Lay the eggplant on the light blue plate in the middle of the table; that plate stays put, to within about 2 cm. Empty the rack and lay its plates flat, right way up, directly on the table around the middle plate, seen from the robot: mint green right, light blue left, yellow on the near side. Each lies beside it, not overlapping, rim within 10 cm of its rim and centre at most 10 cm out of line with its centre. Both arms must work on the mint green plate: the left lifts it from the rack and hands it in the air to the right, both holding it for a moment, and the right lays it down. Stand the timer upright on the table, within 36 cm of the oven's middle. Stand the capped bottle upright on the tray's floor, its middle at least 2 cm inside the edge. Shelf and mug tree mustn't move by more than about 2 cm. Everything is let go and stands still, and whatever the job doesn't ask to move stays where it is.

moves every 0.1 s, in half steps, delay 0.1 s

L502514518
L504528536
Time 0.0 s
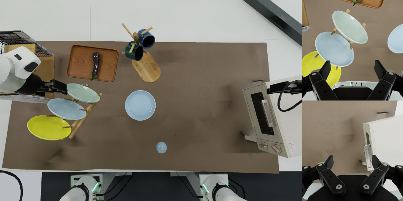C584 R621635273501600500600499499087e605580156 L406639270503600492600498508087e397583158

L507546560502502500500
L509558578
L511560584502504502500
L513558588502504502494
L511556590504506504494
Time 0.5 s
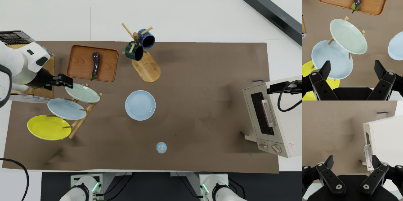C584 R621635273501600500600499499087e605580156 L407649280504600493600497508087e397586165

L511554590504506504494
L509554590504506504500
L507554590504506506500
L507554592504506506500
L509554592504506506495
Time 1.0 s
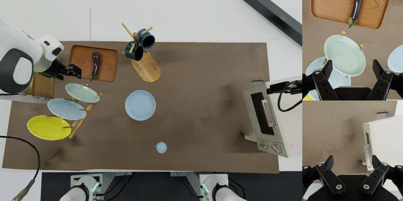C584 R621635273501600500600499499087e605580156 L409661294504600495600497507081e398592178

L509556594504506506495
L511556594504508506495
L511556596504508506500
L511556596504508506500
L509556598504506506500
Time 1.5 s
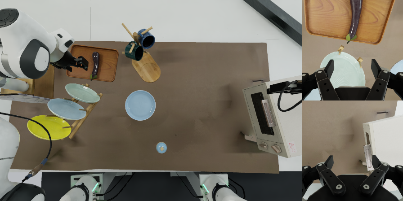C584 R621635273501600500600499499087e605580156 L410672308503600496600497505076e398602191

L509558598506506506495
L509558596506506506495
L509558594504508506495
L507560582504508506500
L507560568504506508500
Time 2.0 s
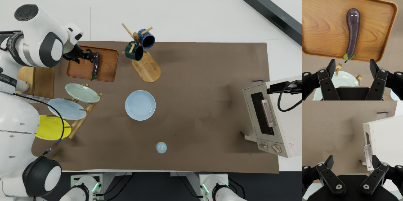C584 R621635273501600500600499499087e605580156 L412684323503600499600497503071e400617204

L505556554504506508500
L502544540502506508500
L500524528502506506500
L498518518502504506500
L496516512502504506500
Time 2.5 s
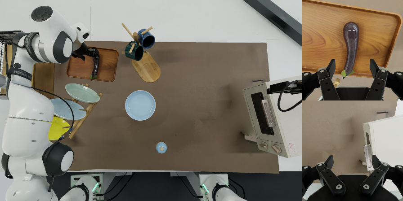C584 R621635273501600500600499499087e605580156 L413693330502600500600498502071e401630210

L496516506502504508500
L498516506502504508500
L498518506502504508500
L498522504502504506500
L496524504502504506500
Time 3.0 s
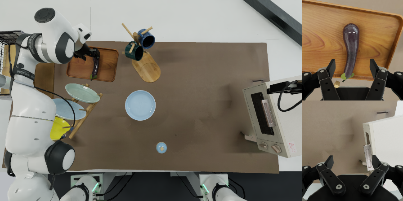C584 R621635273501600500600499499087e605580156 L413696330502600500600498502071e401631211

L496518504502504506500
L494512502502504506500
L494504502502504506500
L494502502502504506500
L494500500502504506500
